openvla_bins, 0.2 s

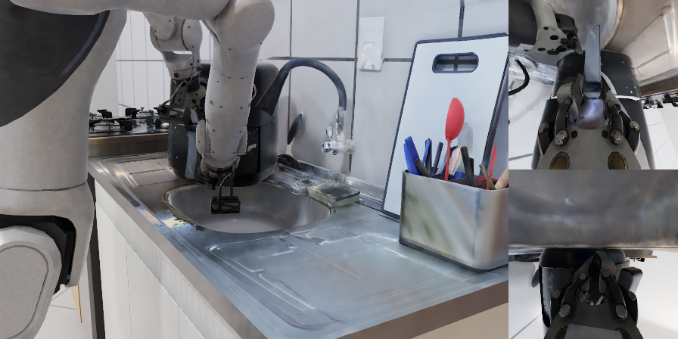R -102 30 1259, -13 41 90, -99 3 -16, 0. L -144 -100 1233, 13 84 52, -92 -9 38, 30. Camera 320, 0 -98 -22

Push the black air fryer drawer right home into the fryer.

128 128 129 128 128 128 0 128 128 129 128 128 128 0
